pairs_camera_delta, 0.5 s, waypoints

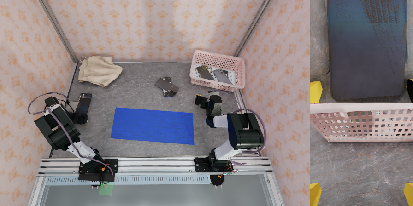R 324 -31 1049, 9 -53 85, 98 19 2, 93. L -470 92 1018, 3 17 98, 99 10 -5, 93. Camera 945, 2 -50 -86

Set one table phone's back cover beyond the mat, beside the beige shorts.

R: position x=+0 y=+0 z=+0 | L: position x=-1 y=-1 z=+1 rotation rx=+0.0 ry=+0.0 rz=+0.1 grip=-4
